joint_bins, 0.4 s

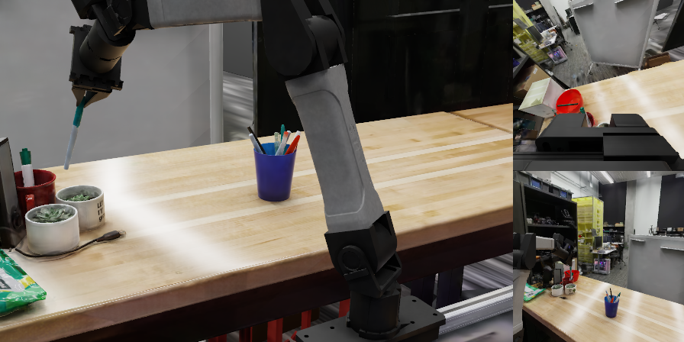R joints 28 111 103 -26 23 32, 499 216 218, 85 1 -52, -14 -96 -25, 7. Camera -572 520 490, 81 -48 -34, -51 -86 2

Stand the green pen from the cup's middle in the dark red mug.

130 128 120 144 118 128 0
